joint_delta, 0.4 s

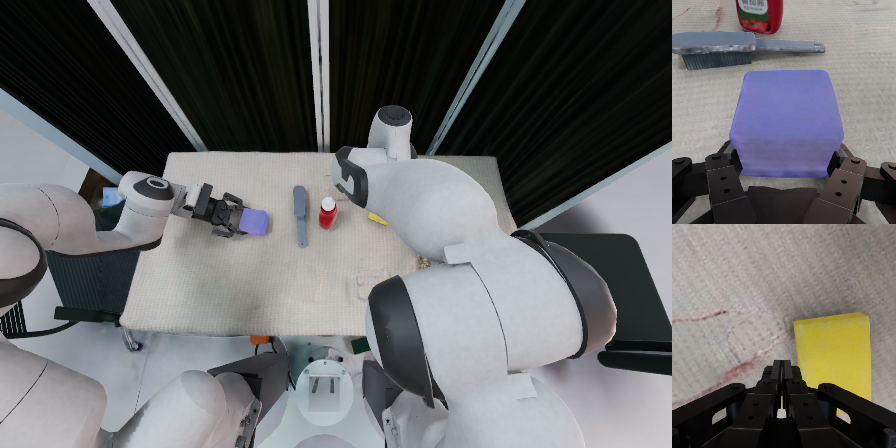R joints 30 33 -18 -109 15 139 -15, 616 -108 75, 0 0 -100, -44 -90 0, 1. L joints 53 44 -30 -115 -32 120 98, 498 284 23, -5 -84 -55, -100 6 0, 59. Camera 189 -12 856, 36 1 -93, 7 -100 1

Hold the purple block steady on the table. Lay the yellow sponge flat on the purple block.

R493460497454485507454553 L500500500500500500500460
